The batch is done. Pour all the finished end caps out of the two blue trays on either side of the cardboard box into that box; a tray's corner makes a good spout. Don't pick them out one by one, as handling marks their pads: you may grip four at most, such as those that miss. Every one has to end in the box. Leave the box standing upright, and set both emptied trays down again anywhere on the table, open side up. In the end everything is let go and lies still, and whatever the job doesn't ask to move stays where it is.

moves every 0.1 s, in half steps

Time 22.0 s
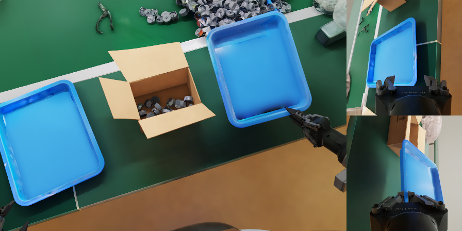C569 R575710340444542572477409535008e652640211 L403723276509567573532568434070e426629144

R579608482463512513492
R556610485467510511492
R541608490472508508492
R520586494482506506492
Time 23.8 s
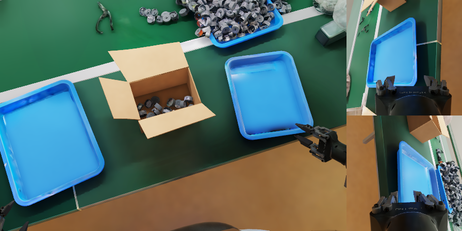C569 R591737334445555563491422561039e653642217 L403723276509567573532568434070e426629144

R544446454500500498523
R546440455500500498518
R536450467500500498522
R527462479500500498513
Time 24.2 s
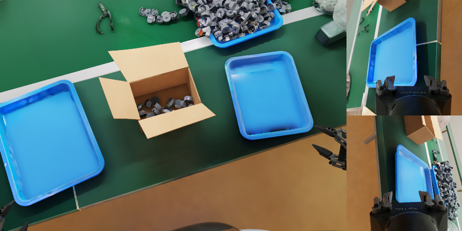C569 R599727327445555563491421561064e652633207 L403723276509567573532568434070e426629144

R512480490498500500508
R505494497
hold
hold
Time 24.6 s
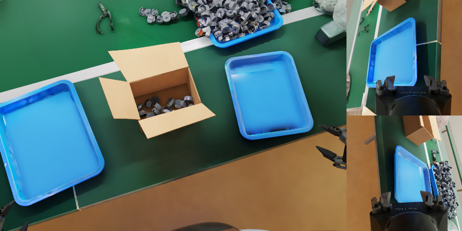C569 R600725326445556563491422561069e651631206 L403723276509567573532568434070e426629144

hold
hold
hold
hold
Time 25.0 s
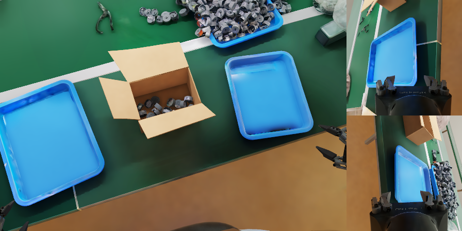C569 R600725326446556563491422562069e651631206 L403723276509567573532568434070e426629144

hold
hold
hold
hold
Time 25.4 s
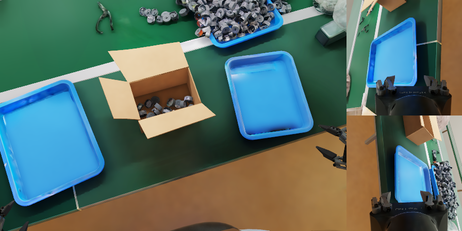C569 R600725326446556562491422562069e651631206 L403723276509567573532568434070e426629144

hold
hold
hold
hold
